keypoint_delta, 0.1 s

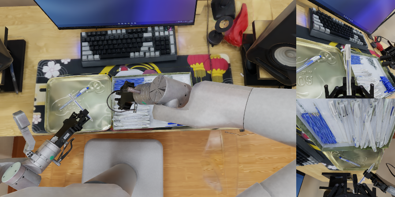R -99 637 159, -57 80 16, -15 9 -98, 12. L -228 687 115, 52 30 80, 73 -65 -23, 8. Camera 768, -1 97 23, 100 1 0

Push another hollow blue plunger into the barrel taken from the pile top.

R510508499511512487516511495 L500500500494505502506494498
